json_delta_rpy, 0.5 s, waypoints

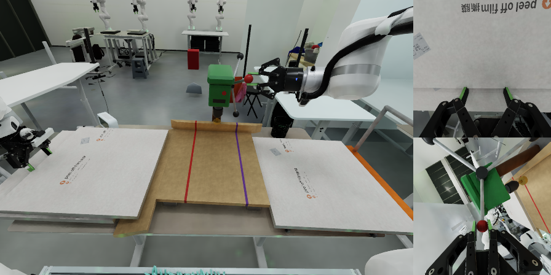R 542 -158 361, 36 92 -14, -39 2 -92, 33. L 418 642 47, -1 -18 -98, -100 5 0, 82. Camera -72 8 576, 79 -3 -62, -1 -100 3

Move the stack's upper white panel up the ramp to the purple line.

{"right": {"position": {"x": 0.1, "y": 0.0, "z": 0.2}, "rotation": {"roll": 0.1, "pitch": 0.1, "yaw": 0.0}, "grip": 0.00}, "left": {"position": {"x": -2.1, "y": -38.6, "z": -1.1}, "rotation": {"roll": -0.9, "pitch": 0.2, "yaw": -0.1}}}
